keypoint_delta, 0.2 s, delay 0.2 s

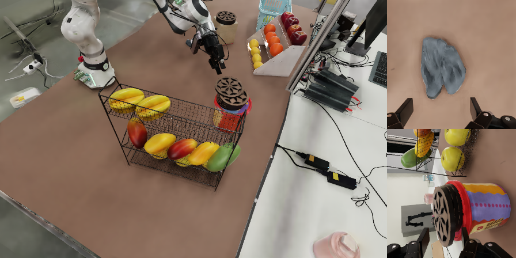R 173 640 810, 34 40 -85, -15 92 37, 50. L 32 828 1416, 1 100 0, -98 1 -18, 86. Camera 871, 5 81 58, 100 -6 0

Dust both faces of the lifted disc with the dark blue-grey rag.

R503565500497410502513431460 L502538492499500501499500501
